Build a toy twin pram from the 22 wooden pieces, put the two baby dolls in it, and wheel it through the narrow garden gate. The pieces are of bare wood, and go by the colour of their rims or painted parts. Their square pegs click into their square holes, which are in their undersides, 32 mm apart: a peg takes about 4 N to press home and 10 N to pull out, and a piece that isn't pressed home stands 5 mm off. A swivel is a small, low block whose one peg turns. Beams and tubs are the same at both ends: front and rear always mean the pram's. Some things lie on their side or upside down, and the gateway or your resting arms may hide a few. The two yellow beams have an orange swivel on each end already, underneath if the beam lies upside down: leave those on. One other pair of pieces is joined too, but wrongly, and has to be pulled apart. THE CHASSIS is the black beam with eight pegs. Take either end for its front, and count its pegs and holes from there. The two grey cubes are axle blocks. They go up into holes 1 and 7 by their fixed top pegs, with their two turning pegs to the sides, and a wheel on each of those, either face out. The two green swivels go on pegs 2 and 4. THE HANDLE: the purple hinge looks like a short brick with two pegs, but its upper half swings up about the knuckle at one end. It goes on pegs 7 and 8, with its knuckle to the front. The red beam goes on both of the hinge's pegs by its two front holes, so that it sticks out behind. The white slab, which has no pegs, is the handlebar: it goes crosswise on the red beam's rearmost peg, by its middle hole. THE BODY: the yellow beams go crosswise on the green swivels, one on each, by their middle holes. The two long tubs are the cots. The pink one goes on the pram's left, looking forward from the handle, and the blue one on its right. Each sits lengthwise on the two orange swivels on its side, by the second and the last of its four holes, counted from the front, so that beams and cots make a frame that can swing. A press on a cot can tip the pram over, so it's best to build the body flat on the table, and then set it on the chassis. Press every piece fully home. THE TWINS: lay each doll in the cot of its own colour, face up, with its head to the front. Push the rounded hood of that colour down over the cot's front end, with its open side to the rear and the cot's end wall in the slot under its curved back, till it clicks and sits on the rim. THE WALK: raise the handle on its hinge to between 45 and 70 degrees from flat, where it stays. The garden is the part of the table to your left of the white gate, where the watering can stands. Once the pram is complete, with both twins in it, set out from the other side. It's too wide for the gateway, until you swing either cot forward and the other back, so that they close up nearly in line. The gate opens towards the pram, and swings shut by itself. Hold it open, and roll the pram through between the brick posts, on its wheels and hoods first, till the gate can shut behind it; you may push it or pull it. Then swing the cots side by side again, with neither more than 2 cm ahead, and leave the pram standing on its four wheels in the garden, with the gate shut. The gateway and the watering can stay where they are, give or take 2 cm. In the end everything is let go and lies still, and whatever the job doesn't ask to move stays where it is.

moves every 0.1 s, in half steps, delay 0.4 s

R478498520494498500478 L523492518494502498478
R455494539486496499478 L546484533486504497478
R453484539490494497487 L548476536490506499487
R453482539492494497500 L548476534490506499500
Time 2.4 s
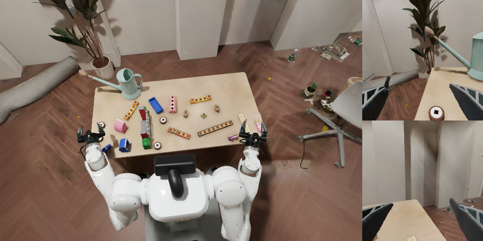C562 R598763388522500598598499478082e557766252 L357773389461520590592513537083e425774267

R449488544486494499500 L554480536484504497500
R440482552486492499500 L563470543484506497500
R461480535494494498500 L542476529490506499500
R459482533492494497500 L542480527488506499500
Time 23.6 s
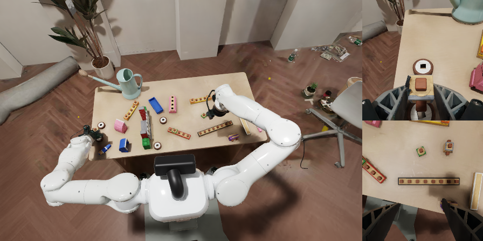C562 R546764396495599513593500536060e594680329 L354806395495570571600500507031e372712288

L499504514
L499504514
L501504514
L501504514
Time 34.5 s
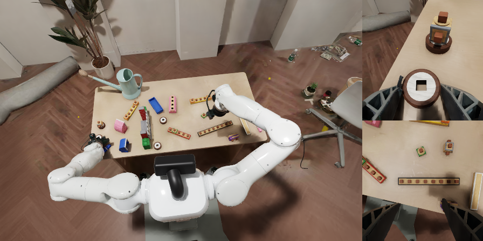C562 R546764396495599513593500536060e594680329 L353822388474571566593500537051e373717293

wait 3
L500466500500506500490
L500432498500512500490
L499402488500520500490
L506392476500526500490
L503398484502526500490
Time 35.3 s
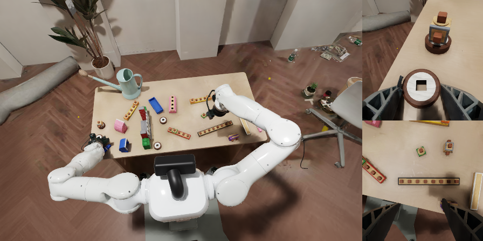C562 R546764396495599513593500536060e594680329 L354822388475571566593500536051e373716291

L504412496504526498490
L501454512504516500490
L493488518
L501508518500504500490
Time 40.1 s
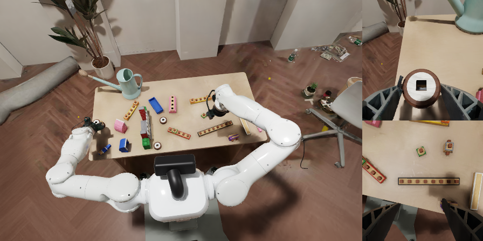C562 R546764396495599513593500536060e594680329 L353803408493571570600501509051e373715297

L499502512
L499504514502500498490
L499504512
L498502506
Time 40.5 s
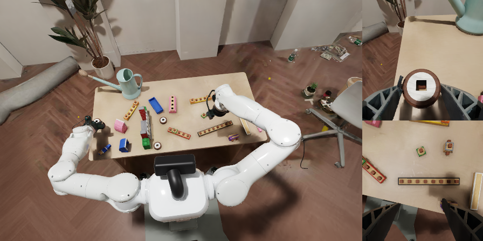C562 R546764396495599513593500536060e594680329 L353804410493571570600501509051e374716299

L500500502
L502502502
L502504502
hold
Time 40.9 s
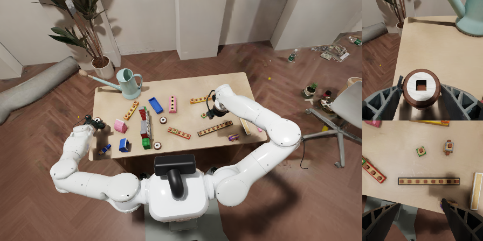C562 R546764396495599513593500536060e594680329 L353804412494570571600500509051e375717301

L500504500
hold
L500504500
hold
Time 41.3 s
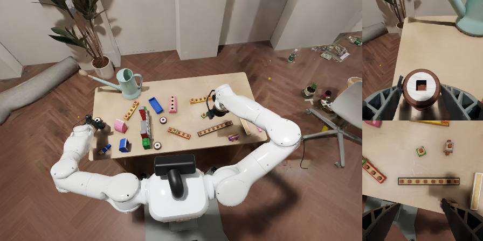C562 R546764396495599513593500536060e594680329 L353805412494570571600500509051e375717301

L500504500
L500504500
L500506498
L500506498
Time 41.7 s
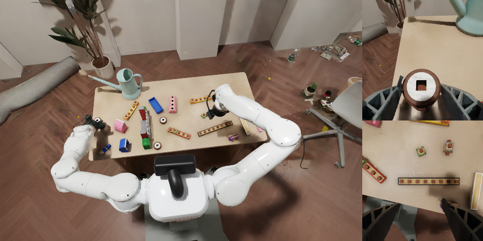C562 R546764396495599513593500536060e594680329 L353805412494570571600500509051e375717302

L500506498
L500506498
L500506500
L500504500
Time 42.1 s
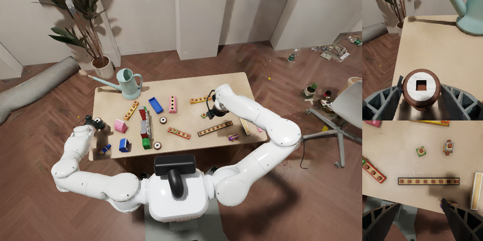C562 R546764396495599513593500536060e594680329 L353806412494570571600500509051e375718302

hold
hold
hold
L500504498
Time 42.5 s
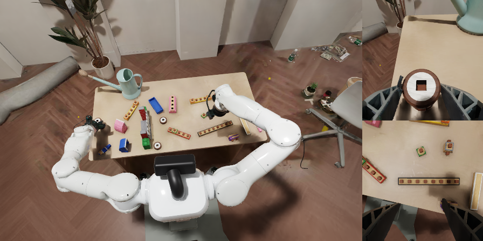C562 R546764396495599513593500536060e594680329 L353807412494570571600500509051e375718302

L500506498
L500506498
L500508496
L500510496
L500512496
L500512494
L500512494
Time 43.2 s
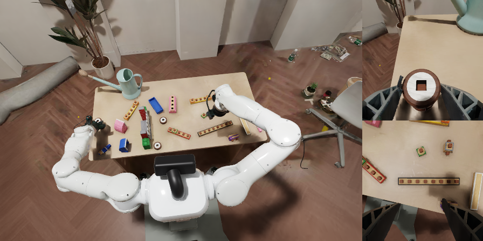C562 R546764396495599513593500536060e594680329 L353807412494569572600500509051e375718302

L501512492
L501514490
L501514490
L501516488
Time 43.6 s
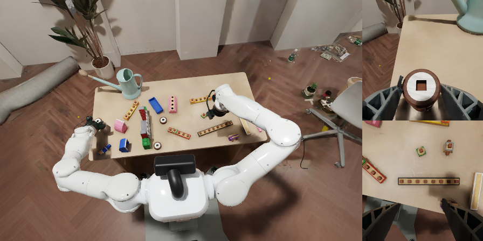C562 R546764396495599513593500536060e594680329 L353808412494569572600500509051e375719303

L501518488
L501520488
L500500500500500500490
hold
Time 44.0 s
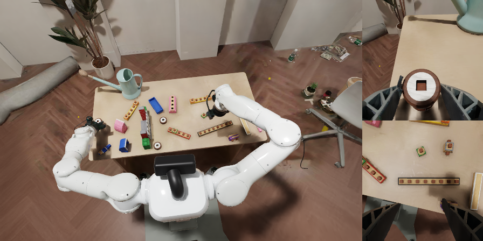C562 R546764396495599513593500536060e594680329 L353808412494569573600499509051e376719303

hold
hold
R506500506502488504491 L522482498497510510490
R509502515503476510491 L542460499497518520490
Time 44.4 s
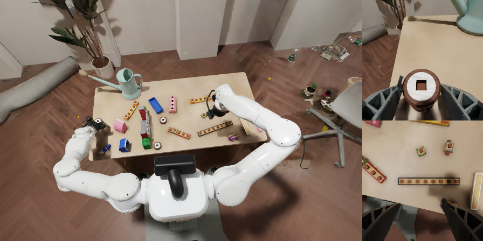C562 R546764396495599513593500536060e594679329 L353808412494568573600499509051e375718302

R513498513504482506494e489470491 L542458505501516514490
R513496513504484504500e499490492 L542456505501516514490
R511496517506476506500 L544452501498518522490
R511500513503482508500 L544452507501518516490
R509504511503484510500 L546452505501518516490
R509504513507478511500e501490492 L546448503498520522490
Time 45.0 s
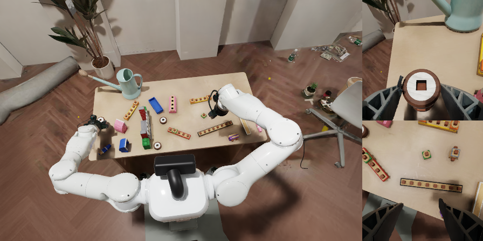C562 R547764398487598514586504551051e594677327 L360802411493570571599512498051e374715299

R509502513505482508500e490476495 L546452507501518516490
R517498513506482504500 L546450507501518516490
R513498519509478509500 L546448503498520522490
R511502513508482507500 L548452507501518516490
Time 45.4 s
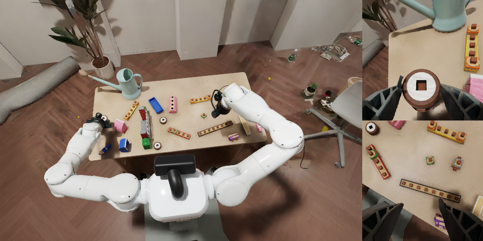C562 R548765401479597515578507562051e596679326 L367795411493570571596525486051e373713295

R513502511508482507500e498494498 L550456506501518516490
R511502513509478509500e498496498 L554456502501520520490
R515500513508484507500 L554460506501518516490
R511500515508484507500 L554464504499518518490
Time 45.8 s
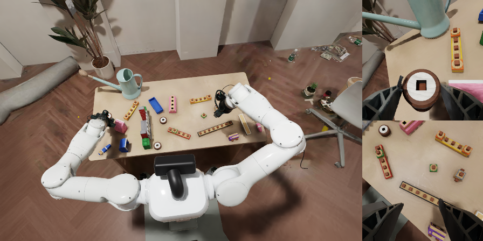C562 R549765403472595516567507574051e595677325 L377786412493570571589537473051e373711293

R511502515511480509500 L562464504498522522490
R513504511510484507500 L562466508501520516490
R513506511510484507500 L560472506501518516490
R511504515511478509500 L566472505499522520490
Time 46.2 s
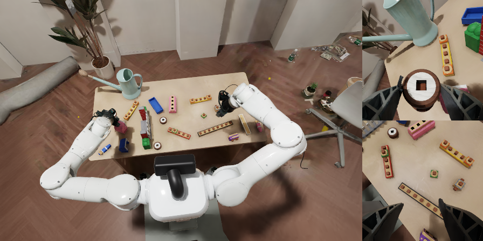C562 R551765406463591517554506584051e596677325 L386779411491571570578549460051e373710293

R511504511510484507500 L564476503499520516490e505508518
R510502507504494502500 L562480503499518516490e505510520
L568482503499520520490
L566482505499520516490
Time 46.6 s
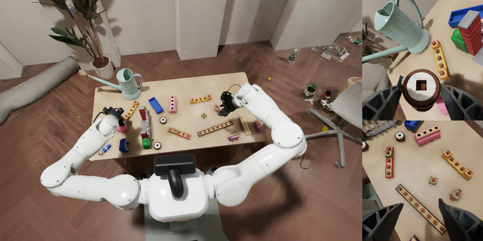C562 R552765409455587518540501592051e597679325 L399774412492570570563558449051e373709296

L564484503499520516490
L568486503499522520490
L564490503499520516490
L562492503497518518490
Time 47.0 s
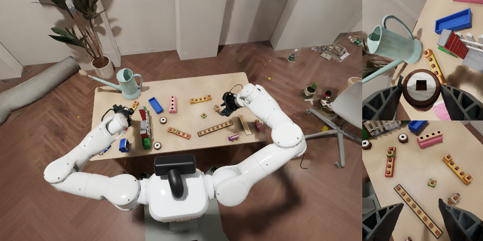C562 R554765409454587519538500593051e597680325 L411771412492571570548565441051e374710302

L568492501496520522490
L566492503499520516490
L562496501499520518490
L566498501496522522490
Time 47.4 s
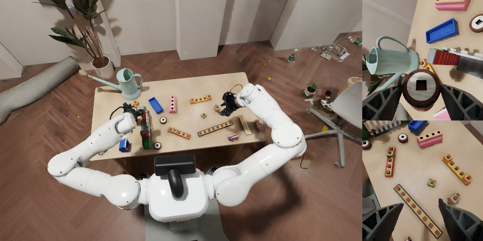C562 R554765409454587519537500593051e597680325 L421769412490571570531569434051e377709309

L564498501497520518490
L558498502499518518490
L564500503498522522490
L556500504499520520490
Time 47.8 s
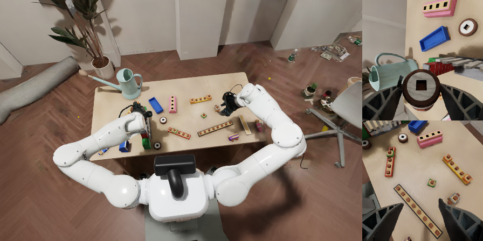C562 R554765410454587519537500593051e597680325 L433769412491571570515570430051e381705317

L554504504499518520490
L564506503498520522490
L558502504499520518490
L556504504499520518490
